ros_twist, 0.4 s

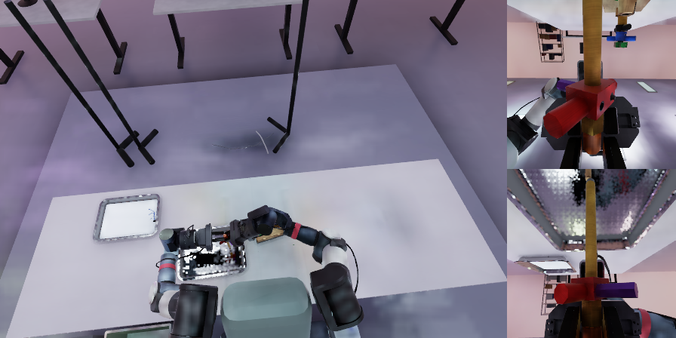R 316 143 192, -2 79 -61, -100 -1 2, 17. L 316 157 212, 2 -100 -2, 100 2 -1, 15. Camera -94 23 1422, 53 -3 -85, -9 -100 -2

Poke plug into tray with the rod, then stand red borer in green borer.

right_twist: {linear: {x: 0.000, y: 0.000, z: 0.000}, angular: {x: 0.00, y: 0.00, z: 0.00}}
right_gripper: {position: 0.000}
left_twist: {linear: {x: 0.001, y: 0.000, z: 0.002}, angular: {x: -0.01, y: 0.01, z: -0.01}}
left_gripper: {position: 0.028}
